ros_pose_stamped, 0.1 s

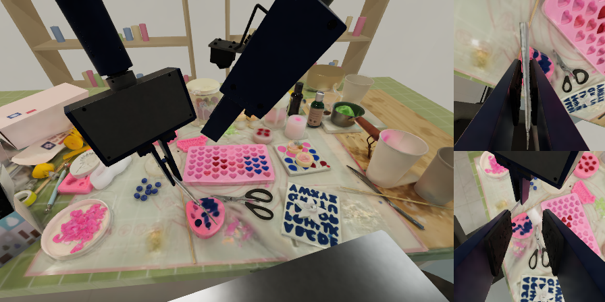R 341 -66 228, 27 45 -85, 86 -51 0, 29. L 373 17 106, -16 -18 -97, 41 -91 10, 7. Base. Head -16 42. Camera 112 -15 385, 71 -20 -67, -28 -96 -1
right_pose: {position: {x: 0.3409, y: -0.0656, z: 0.2280}, orientation: {x: -0.835, y: -0.478, z: -0.238, w: 0.133}}
right_gripper: {position: 0.0293}
left_pose: {position: {x: 0.3728, y: 0.0173, z: 0.1062}, orientation: {x: 0.971, y: 0.206, z: -0.099, w: 0.071}}
left_gripper: {position: 0.0066}
base: {forward: 0.0000, left: 0.0000, turn_left: 0.000}
head: {pan: -0.278, tilt: 0.733}

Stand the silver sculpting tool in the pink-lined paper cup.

right_pose: {position: {x: 0.3409, y: -0.0656, z: 0.2280}, orientation: {x: -0.835, y: -0.478, z: -0.238, w: 0.132}}
right_gripper: {position: 0.0303}
left_pose: {position: {x: 0.3725, y: 0.0064, z: 0.1265}, orientation: {x: 0.936, y: 0.314, z: -0.131, w: 0.084}}
left_gripper: {position: 0.0000}
